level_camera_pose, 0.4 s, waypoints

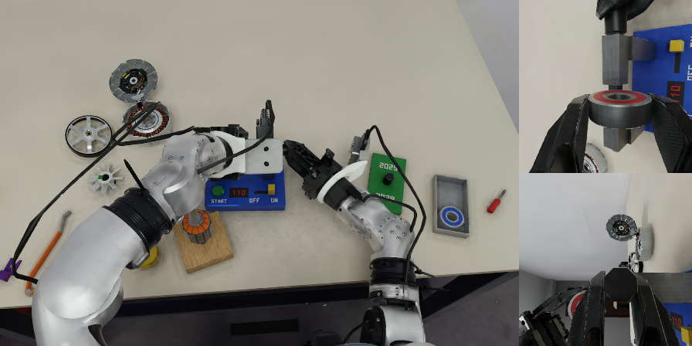R 49 582 381, -68 0 74, 0 100 0, 19. L -25 549 355, 34 77 54, 0 57 -82, 42. Camera 687, 0 87 50, 100 0 0
R512646345432500574500600500019 L494637339534577554500557418042

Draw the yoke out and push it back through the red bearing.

R515646346432501574501600500015 L494637339534577553500557418000
